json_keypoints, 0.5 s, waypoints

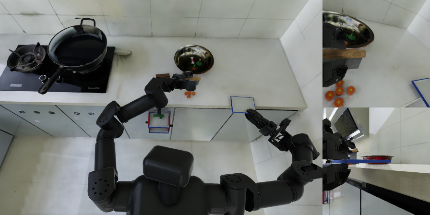R 466 -478 16, 74 68 2, 1 1 -100, 7. L 641 -135 98, 57 -61 -56, -70 0 -71, 20. Camera -13 26 961, 47 1 -88, 3 -100 0
{"right": {"points": [377.6, -559.0, 13.9, 465.7, -477.9, 29.6, 466.1, -477.6, 2.5]}, "left": {"points": [573.2, -62.7, 164.5, 627.4, -135.4, 83.6, 655.4, -135.4, 112.1]}}

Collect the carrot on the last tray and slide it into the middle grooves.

{"right": {"points": [316.0, -474.6, 25.9, 403.0, -392.0, 36.8, 403.1, -391.9, 16.8]}, "left": {"points": [572.0, -63.7, 165.4, 631.8, -135.5, 89.0, 650.2, -135.4, 107.8]}}
